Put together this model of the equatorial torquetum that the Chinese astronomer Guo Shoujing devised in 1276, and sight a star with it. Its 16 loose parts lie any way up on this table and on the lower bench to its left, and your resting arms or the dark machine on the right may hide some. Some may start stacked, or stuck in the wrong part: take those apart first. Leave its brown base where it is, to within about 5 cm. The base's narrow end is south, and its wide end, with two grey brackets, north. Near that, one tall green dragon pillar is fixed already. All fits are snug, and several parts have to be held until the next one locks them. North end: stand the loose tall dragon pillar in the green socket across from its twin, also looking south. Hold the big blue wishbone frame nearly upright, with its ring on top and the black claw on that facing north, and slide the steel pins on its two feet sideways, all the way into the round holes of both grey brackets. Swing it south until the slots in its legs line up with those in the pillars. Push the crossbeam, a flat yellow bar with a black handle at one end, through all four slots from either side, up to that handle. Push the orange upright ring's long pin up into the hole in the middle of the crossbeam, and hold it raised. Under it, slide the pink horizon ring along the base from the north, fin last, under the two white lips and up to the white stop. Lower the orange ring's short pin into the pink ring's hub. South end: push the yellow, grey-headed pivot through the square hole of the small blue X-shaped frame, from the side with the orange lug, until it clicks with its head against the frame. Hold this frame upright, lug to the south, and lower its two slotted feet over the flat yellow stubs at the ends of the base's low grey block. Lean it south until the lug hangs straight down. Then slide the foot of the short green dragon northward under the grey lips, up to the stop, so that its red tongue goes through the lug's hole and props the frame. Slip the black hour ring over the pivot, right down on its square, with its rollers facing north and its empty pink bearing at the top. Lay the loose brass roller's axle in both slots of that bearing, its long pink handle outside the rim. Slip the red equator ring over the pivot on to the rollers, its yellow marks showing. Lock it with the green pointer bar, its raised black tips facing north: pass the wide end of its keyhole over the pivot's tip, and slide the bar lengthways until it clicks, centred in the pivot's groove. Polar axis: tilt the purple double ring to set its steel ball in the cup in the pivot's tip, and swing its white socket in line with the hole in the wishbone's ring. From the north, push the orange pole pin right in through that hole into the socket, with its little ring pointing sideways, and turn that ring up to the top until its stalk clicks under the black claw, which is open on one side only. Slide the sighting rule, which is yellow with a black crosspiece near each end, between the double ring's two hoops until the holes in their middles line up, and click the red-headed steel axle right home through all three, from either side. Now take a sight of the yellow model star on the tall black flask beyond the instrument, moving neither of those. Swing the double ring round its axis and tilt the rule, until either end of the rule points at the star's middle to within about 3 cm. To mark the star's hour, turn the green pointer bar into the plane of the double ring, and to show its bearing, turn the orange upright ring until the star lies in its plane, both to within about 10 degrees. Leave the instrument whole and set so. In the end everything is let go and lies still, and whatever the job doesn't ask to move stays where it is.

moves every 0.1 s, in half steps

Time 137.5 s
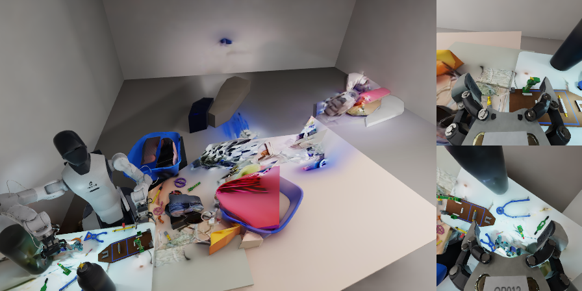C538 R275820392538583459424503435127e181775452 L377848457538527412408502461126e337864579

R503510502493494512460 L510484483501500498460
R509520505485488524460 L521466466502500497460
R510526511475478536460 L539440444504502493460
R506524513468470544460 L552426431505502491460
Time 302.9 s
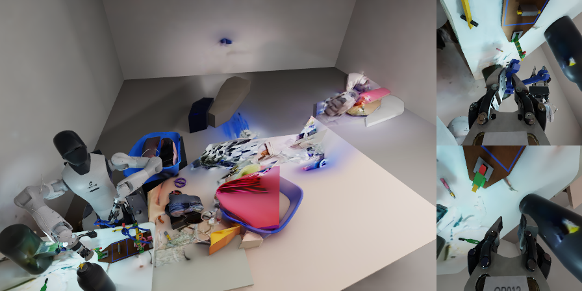C538 R298853413535593490582464456034e215765459 L309851470468573439557463427010e373808576

R540398527461444483500 L606424464470488519490
R542404528459446482500 L605432459472488523490
R541416532456448480500e464460536 L607442448473488528490
R542424535454448479500e467466534 L614446441473486533490
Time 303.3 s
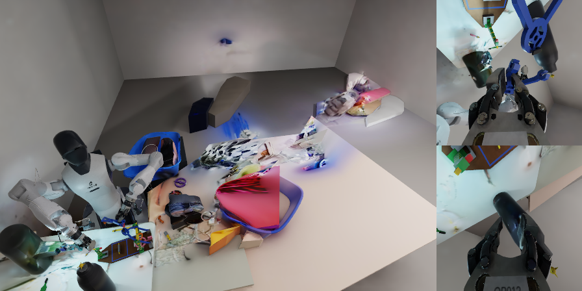C538 R306835419553582478585447504034e207757465 L329836462461551424569461439010e373807586

R541444544451452480500 L615466430477486542490
R544456548450456479500 L615480423480488549490
R552468565449462476500 L600504421486488550490e503526438
R558470570447468472500 L589518423490488550490e499530429
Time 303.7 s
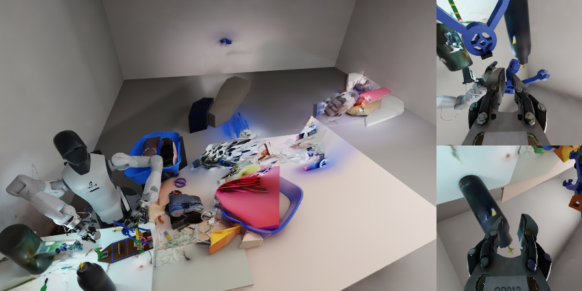C538 R313827426570564469570443543034e203753469 L348831449455528415582477448010e373810581

R566470587444476468500 L564520445495492539490
R573466596443484467500 L550510465497492528490
R572466598447490472500 L524504484499496513490
R570470592452494475500 L509502494
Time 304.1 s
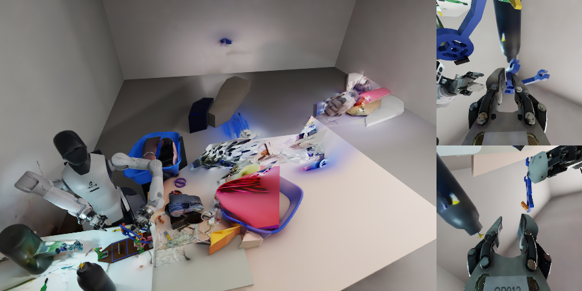C538 R328819444586526456551456573034e215751475 L359834441454516413588493453010e372815573

R555478567465496484500
R542488549477496491500
R522492521487500494500
R510500511
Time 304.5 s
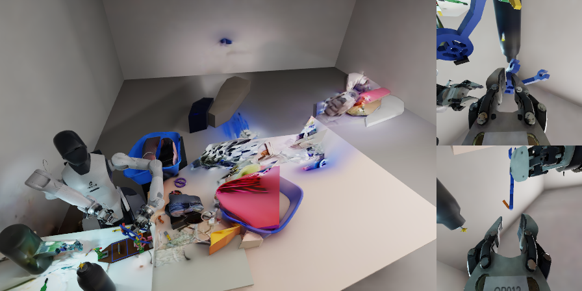C538 R335817451588514454548464580034e225752480 L359834441454516413588493452010e372815573

R502502504
hold
hold
hold
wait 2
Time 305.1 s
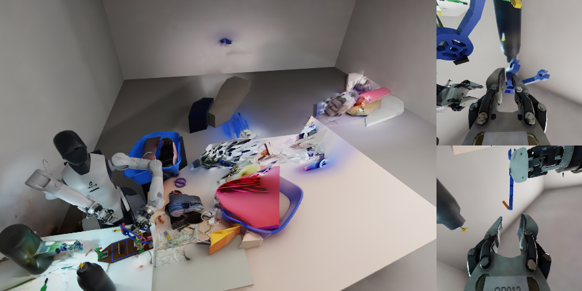C538 R335817451588514454548464580034e225752479 L359834441454516413588493452010e372815572

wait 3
R515502491
R530504481
R522504483
R518506485
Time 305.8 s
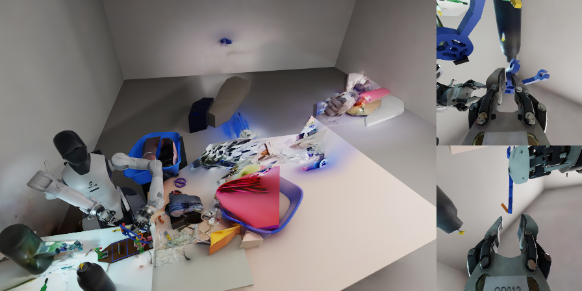C538 R339817449588513454548464580034e228754479 L359834441454516413588493452010e372815572

R520506486
R521506485
R516504486
R513504489
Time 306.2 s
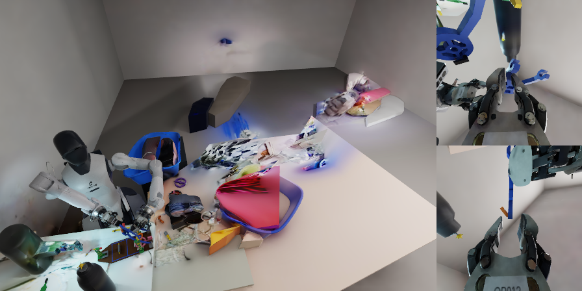C538 R343818447588513454548464580034e230756478 L359834441454516413588493452010e372815572

R512504491
R511504493
R510504492
R511504490
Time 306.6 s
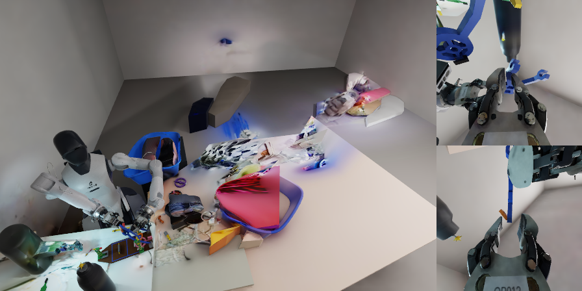C538 R345818446588513454548464580034e232757477 L359834441454516413588493452010e372815572

R507504493499500502466e500508488
R502504497499500502466e496506488
R500502500502500501478
R500500500502500501490
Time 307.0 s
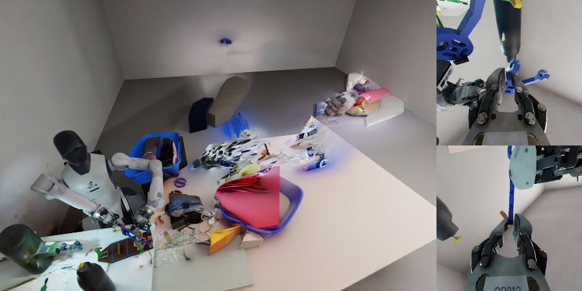C538 R346818445588514454548465580010e232758476 L359834441454516413588493452010e372815572

R500500500502500501490
R500500500500500500490
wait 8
L500502500500500500514
L500502500500500500512
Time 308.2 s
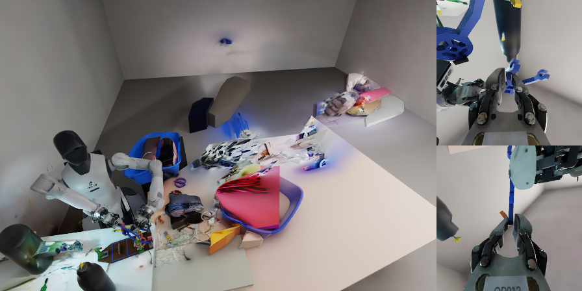C538 R346818445587514454548464580010e232758476 L359834441454515413588493452015e372815573

L500502500500500500510
hold
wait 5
L508498517
L516494531
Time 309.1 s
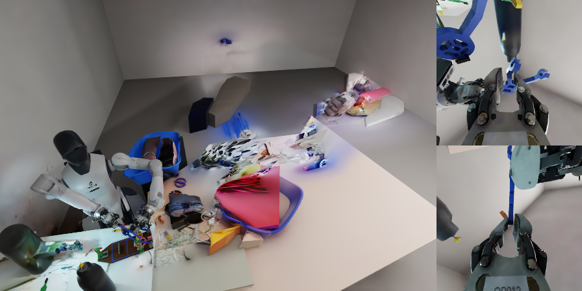C538 R346818445588514454548464580010e232758476 L360833443454515413588493452021e373814574

L515496526
L511494521
L510494522
L514494523
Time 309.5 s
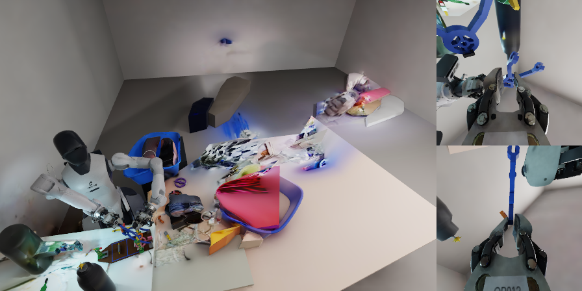C538 R346818445588514454548464580010e232758476 L362833447454516413588493452021e373813578

L510496518
L506498513
L507498511
L506496513
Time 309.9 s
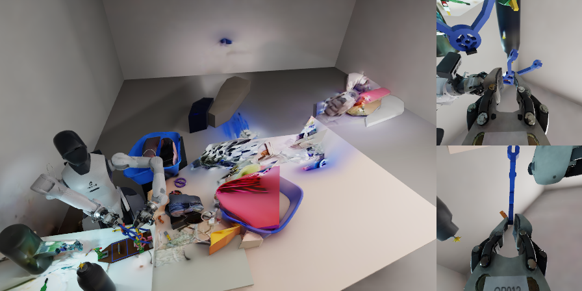C538 R346818445588514454548464580010e232758476 L364832450454515413588493452021e373813580

L508496514
L508496514
L505498508
L502498504
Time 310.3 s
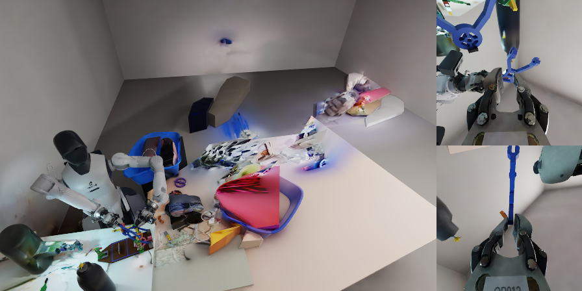C538 R346818445588514454548464580010e232758476 L365832452454515413588493452021e373812582

hold
hold
R487504494514498499490 L505514510502506485526
R474508489528496501490 L510528518503514472527
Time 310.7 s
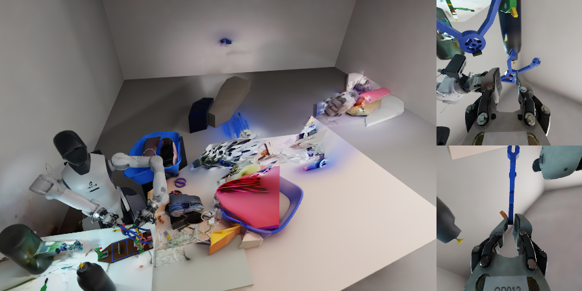C538 R344819445588517456547459578010e229758474 L365835453452520415585487449037e373812581

R456502480545496499490 L522542525504518455517
R448496478555496498490 L527554528506524445500
R443490479560498497490 L528560531506526440500
R445490483564498499490 L530560532507526439500
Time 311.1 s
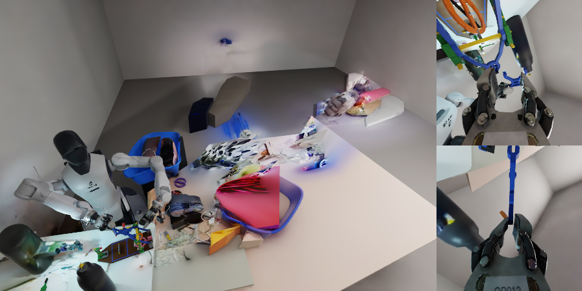C538 R334820441589534469546432557010e212758465 L368847460451544425563459434047e373810580

R446490488566498500490 L527560536507528439500e504470493
R448488489564500499490 L526560535507528439500e503464495
R454488498563504501490 L529564537509528435500
R460492504564508502490 L526564537506530436500
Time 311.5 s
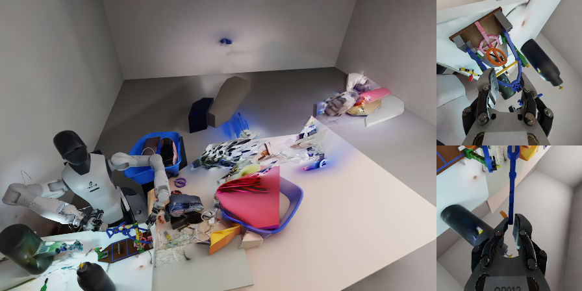C538 R323819439587547487548415518010e197762459 L373862468463569437524442422047e374806580

R472494516563512501490 L525560536505530438500
R478500521563516501490 L524564538508528437500
R481506524562516498490 L522564537508528437500
R484508518561514495490 L520564536508530437500
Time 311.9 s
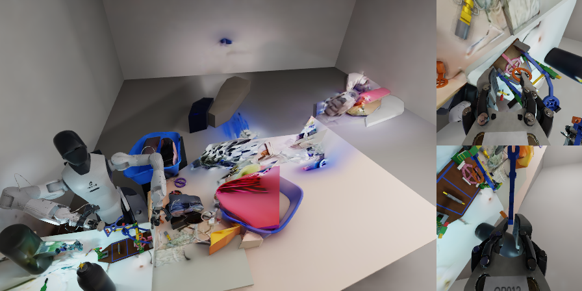C538 R318819442587550499548416473010e190767456 L378877476488584447480446418047e373804582

R485512512561514495490 L522564537508530437500
R487512506562516494490 L519564538507530439500
R491510499556514492490 L519564538509530440500
R492512498549512493490 L516566538509528442500e499500502
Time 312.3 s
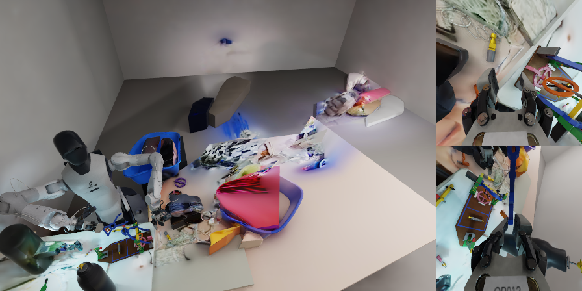C538 R316821442589545509541432440010e187773452 L384889482514586451446465424047e373804584

R498508496536508494490 L511558535508522453500
R499506497526506495490 L508546529507518462500
R501500498512502496490 L506532518505514473500
L502528515504510482500
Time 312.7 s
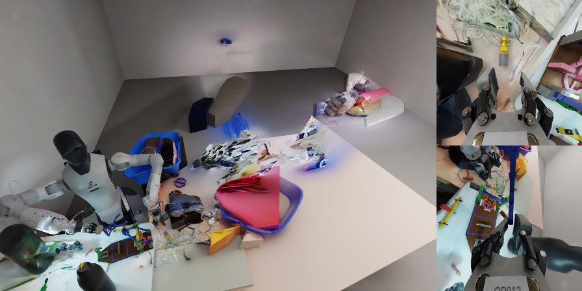C538 R315823441591540513536444426010e185777450 L388900488533581451428488432047e373805584

R503496499 L504522512502508482500
R503496499 L504522512502508482500
R503494499 L502522513503508483500
R502494501 L503520511504508486500
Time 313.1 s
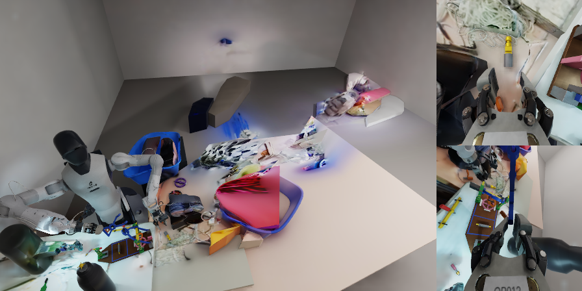C538 R315823441591540513536444426010e185778450 L389904490540577450424498436047e373807583

R502494501 L500512507502504492500
R502496501 L500506504
R502496501
R502496501
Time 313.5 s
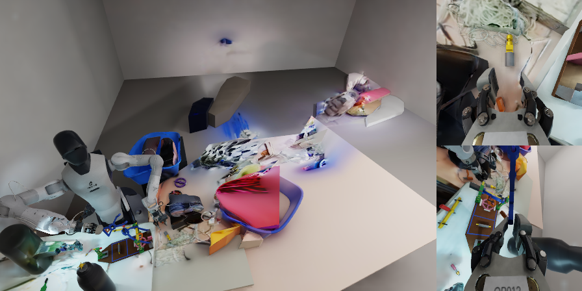C538 R315823441591540513536444426010e185778450 L390905491542576450423500436047e373807583

R502496501
R502496501
R502496501
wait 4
L506516490
L514530481502502501500
L520534479
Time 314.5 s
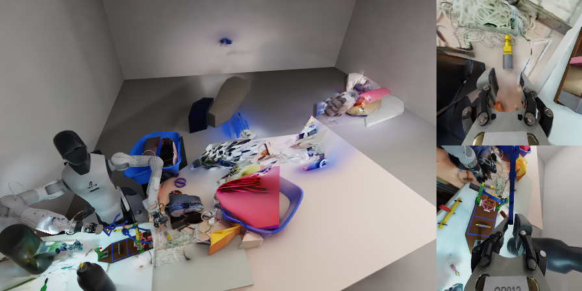C538 R316823441591540514536443426010e185778450 L391908489541577450422500437047e373809579

L522530483502500501500
L518530485
L518526483
L513518487
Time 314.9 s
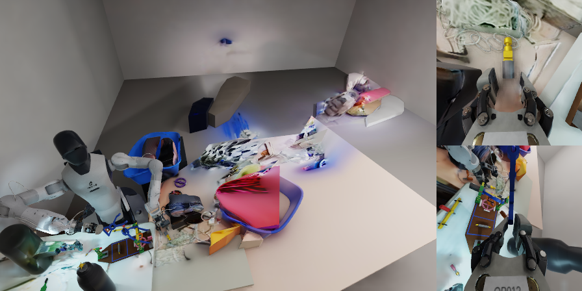C538 R316823441591540514536443426010e185778450 L394914486540577451422500437047e373812575

L509508494
L504502498500500500460
L501500498502500501460
L500500500502500501465
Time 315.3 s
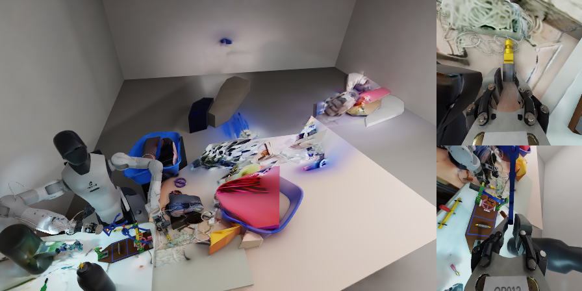C538 R316823441591540514536443426010e185778450 L395915485540577451422501437025e373812574

L500500500499500502475
L500500500499500502475
L500500500500500500475
hold
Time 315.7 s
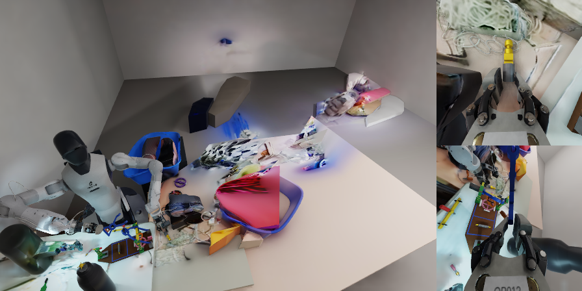C538 R316823441591540514536443426010e185778450 L394915485540577451422500437025e373812574

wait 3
L500488500
L500474500
L503462499
L504458498
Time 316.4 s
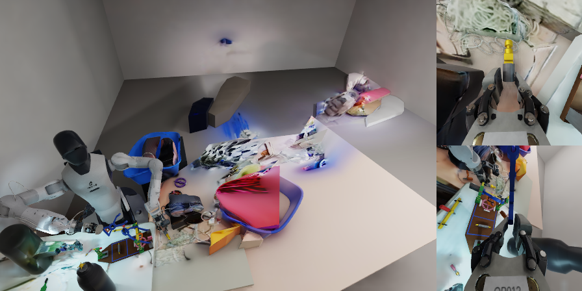C538 R316823441591540514536443426010e185778450 L394910486540578451422500437025e373810575

L504460498
L502462497
L504476498
L502488497
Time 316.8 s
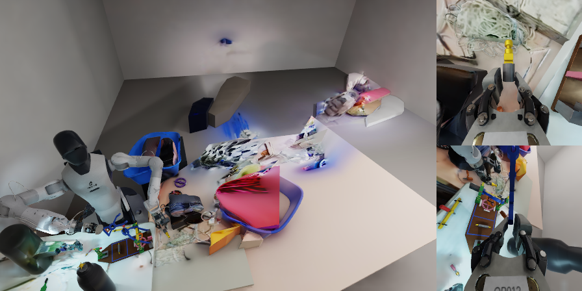C538 R316823441591540514536443426010e185778450 L394905485540577451422500437025e373807578

L504496498
L504496498
L504496498
L503496499
L503496499
L501496498
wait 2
L486478496492502502490
L471458494485502502490
L448432489466504505490
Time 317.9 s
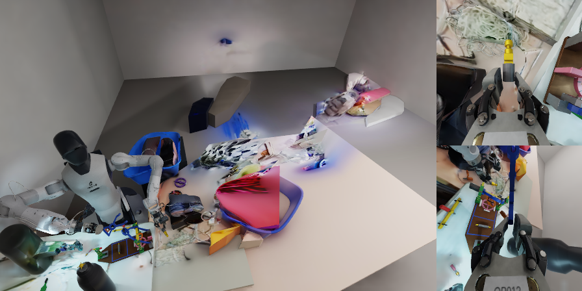C538 R316823441591540514536443426010e185778450 L390900484539573444422494438025e373806582

L431418486454508507490
L418414492447510510490
L413412496442512511490
L413408501442514511490
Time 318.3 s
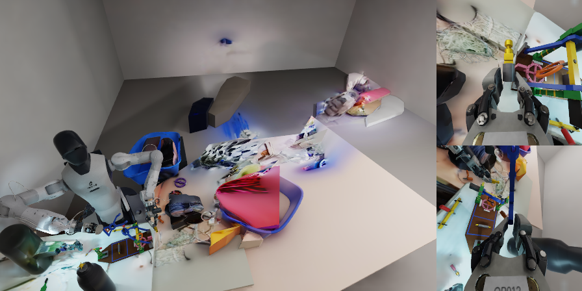C538 R316823441591540514536443426010e185778450 L377884481531551420419471450025e371805595

L417410505446514512490
L420408508452518513490
L422408509457520513490
L418412499463524515490
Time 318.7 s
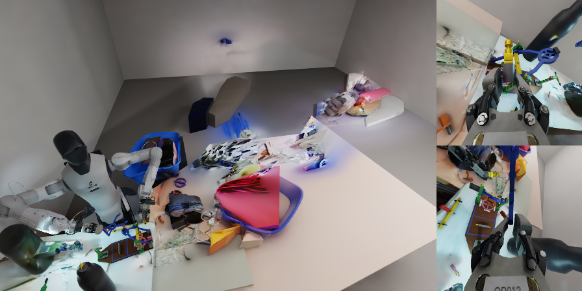C538 R316823441591540514536443426010e185778450 L358862481514517402417448479025e368804604

L410420490465530519490
L405432475469532521490
L400442465472534523490
L393452453475536525490
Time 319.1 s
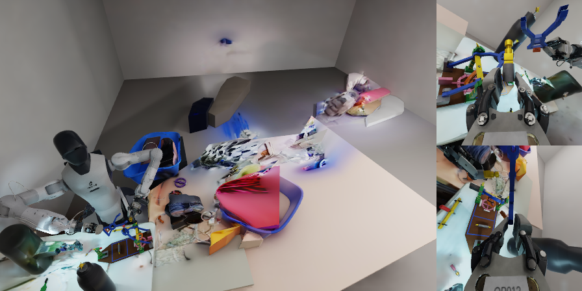C538 R316823441591540514536443426010e185778450 L340849476492498400424436507025e369804602

L398460449480536525490
L410468447486530522490
L425472447490524520490
L449478457492516514490e508508432
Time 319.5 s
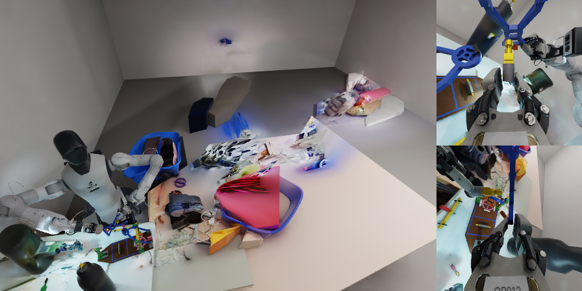C538 R316823441591540514536443426010e185778450 L322842467473485405440426529025e373810587

L468482464496508507490e505502447
L488494481
L495496492
hold
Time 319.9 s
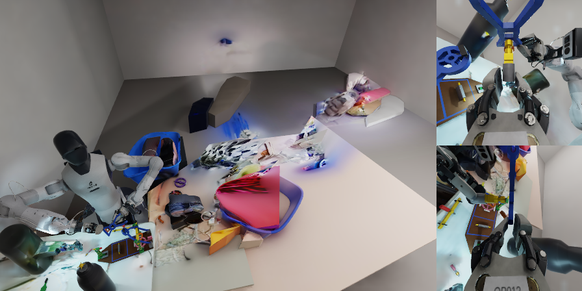C538 R316823441591540514536443426010e185778450 L318840462470483406443424532025e373810580

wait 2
L503494495
L506490490497498501490
L506488490
L506490490
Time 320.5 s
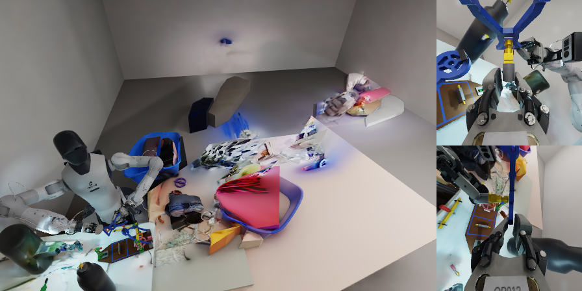C538 R316823441591540514536443426010e185778450 L318839461471482406443425533025e373810580

L506492490
L505492489
L501494494
L501496498
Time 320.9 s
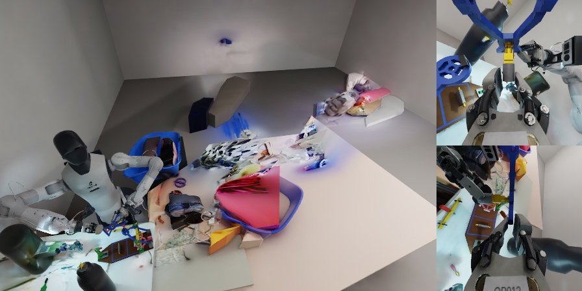C538 R316823441591540513536443426010e185778450 L319838459471482406443425533025e373809579

hold
hold
L504494493
L507488488
L509486485500498500490
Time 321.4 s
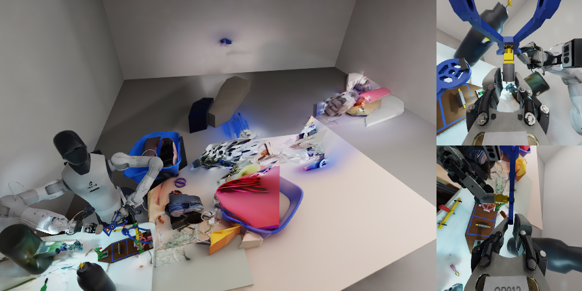C538 R316823441591540513536443426010e185778450 L320837458471482406443425532025e373809578

L509486485
L506490487
L505492491
L504494493
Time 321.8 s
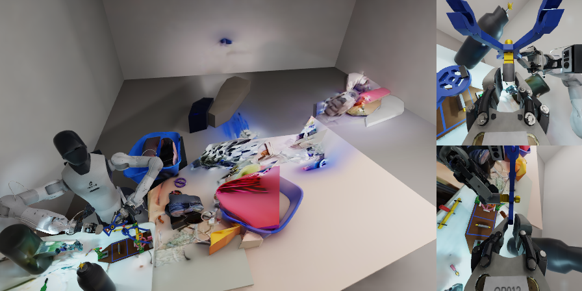C538 R316823441591540513536443426010e185778450 L321835456471482406443425532025e373808577

L504494493
L504494493
L504494493
L503494495
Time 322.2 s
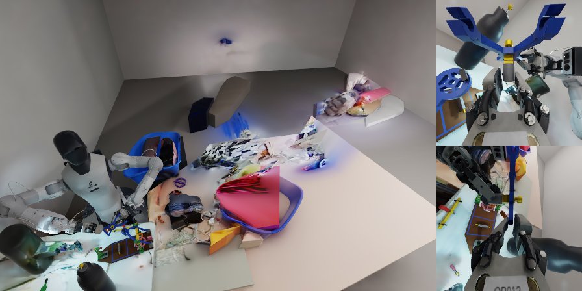C538 R316823441591540513536443426010e185778450 L321834455471482406443424532025e373808577

L502496497
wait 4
L502496497
L503494495
L504494493
L503494495
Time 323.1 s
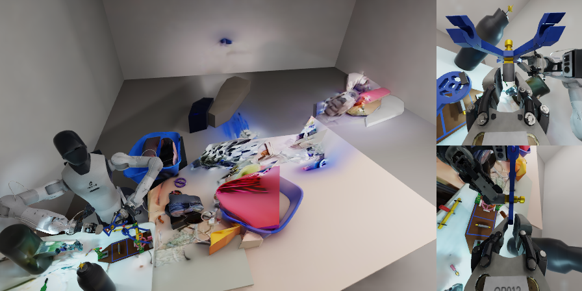C538 R316823441591540513536443426010e185778450 L322833454471482406443424532025e373808576

L503494495
L503494495
L503494495
L503494495
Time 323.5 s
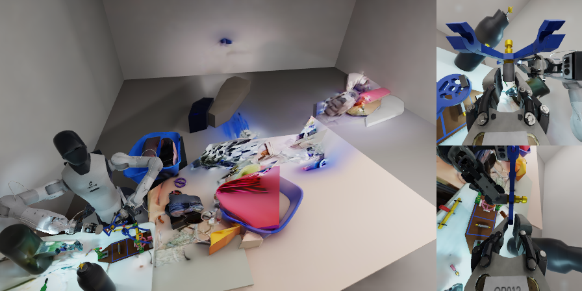C538 R316823441591540513536443426010e185778450 L322833453471482406443424532025e373808576

L503494495
L503494495
L503494495
L503494495
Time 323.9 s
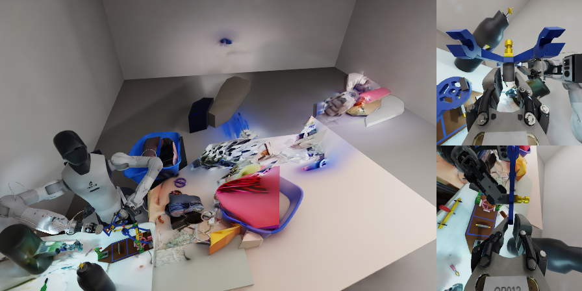C538 R316823441591540513536443426010e185778450 L323832452471482406443424532025e373807575

L502496497
hold
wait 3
L503498499500500500514
L502498501501500498511
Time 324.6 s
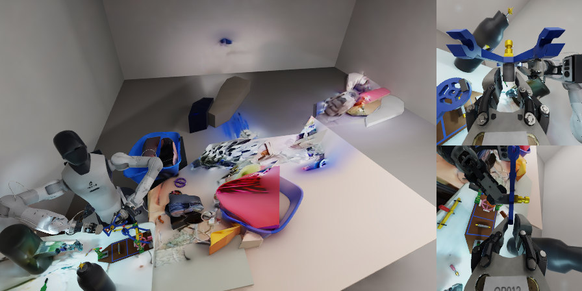C538 R316823441591540514536443426010e185778450 L323831451471482406443425532030e373807575

L500498500501500498509
R500498496 L499504502
R500498496 L499506502
R500498496 L499506502
L499506502
L498506503
L502510520
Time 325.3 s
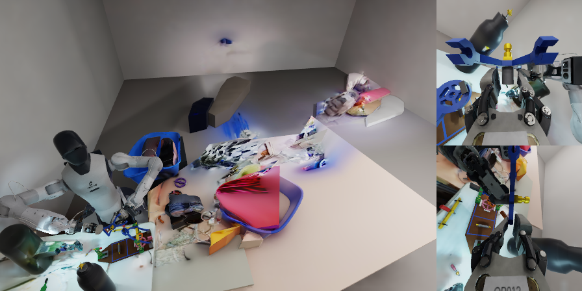C538 R316823441591540514536443426010e185778450 L323831452471482406442425532035e374807576

L507512535
L507514527
L506514525
L504512528
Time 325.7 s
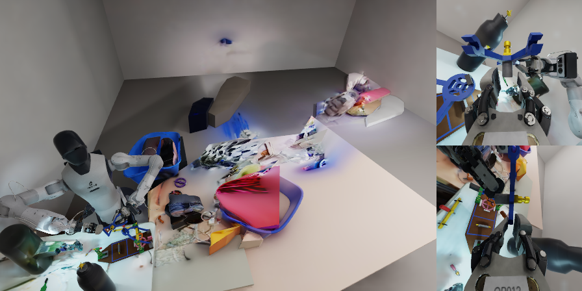C538 R316823441591540514536443426010e185778450 L325831457471482406442425533035e373806581

L505514526
L501514522
L500512519
L500512519
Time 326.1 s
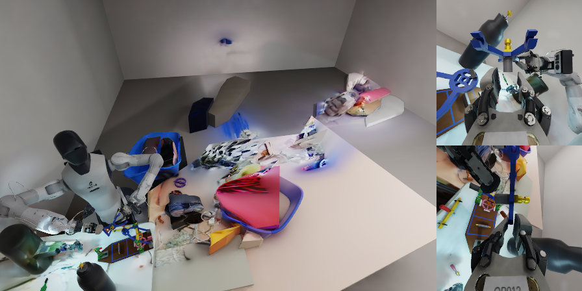C538 R316823441591540514536443426010e185778450 L326832460471482406442425532035e373806584

L501512517
L501514517
L500512516
L498510511
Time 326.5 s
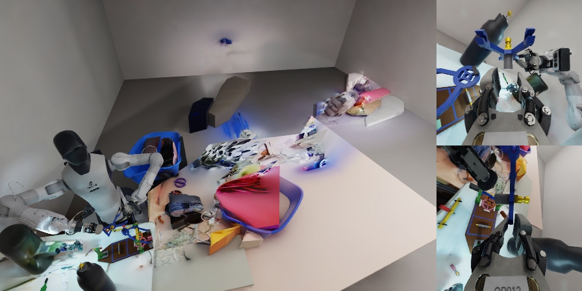C538 R316823441591540514536443426010e185778450 L327832462471482406442425532035e373806587

L497510505
L495510504
L497510505
L498508503
L498508503
L496508502
L496508502
L496508502
L496508502
L498508503
L498508503
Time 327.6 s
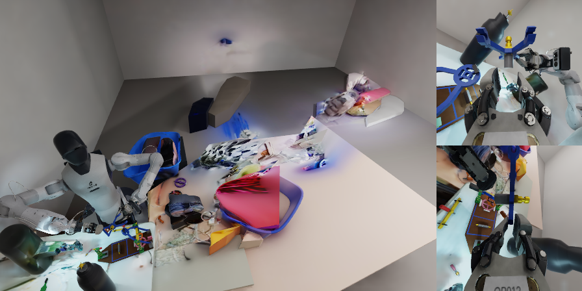C538 R316823441591540514536443426010e185778450 L327833463471482406442425532035e373806587

L498504503
L499504502
L499502502
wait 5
L516502512
L533502523
L552502530
